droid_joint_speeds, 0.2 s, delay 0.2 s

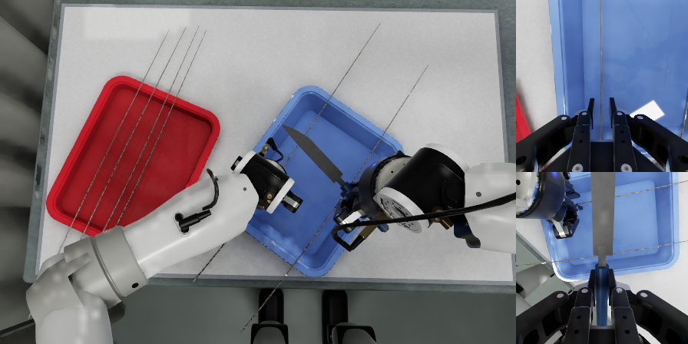R joints -74 -19 86 -104 9 37 75, 353 -23 222, 7 14 -99, 71 -70 -5, 16. L joints -51 23 -80 -84 -29 25 -68, 383 99 68, 12 -8 -99, -57 -82 0, 22. Camera 290 113 837, 15 1 -99, 2 -100 -1

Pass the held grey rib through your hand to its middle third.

[-0.03, 0.04, 0.01, 0.08, -0.04, -0.02, 0.07, 1.00, 0.07, -0.06, -0.02, 0.17, -0.02, -0.08, 0.14, 0.82]
